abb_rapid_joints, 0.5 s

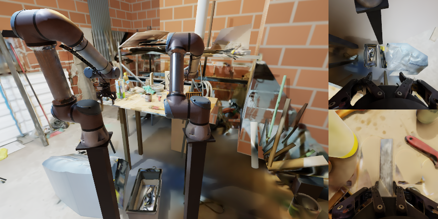R joints 81 -56 96 -130 -90 54, 651 -279 923, 0 0 -100, 89 46 -1, 47. L joints 70 -97 136 -128 -90 -8, 377 311 1002, 0 0 -100, 19 98 0, 87. Camera -806 -23 1443, 92 -9 -39, -10 -100 -1
T_ROB_R: MoveAbsJ [80.6,-55.9,95.8,-129.6,-89.6,54.0], vmax, fine, tool0;
T_ROB_R: g_MoveTo 47.2;
T_ROB_L: MoveAbsJ [70.4,-97.1,135.6,-128.0,-89.9,-8.2], vmax, fine, tool0;
T_ROB_L: g_MoveTo 87.1;

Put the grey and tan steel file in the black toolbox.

T_ROB_R: MoveAbsJ [80.1,-55.8,95.2,-129.0,-89.4,53.4], vmax, fine, tool0;
T_ROB_R: g_MoveTo 7.5;
T_ROB_L: g_MoveTo 86.7;
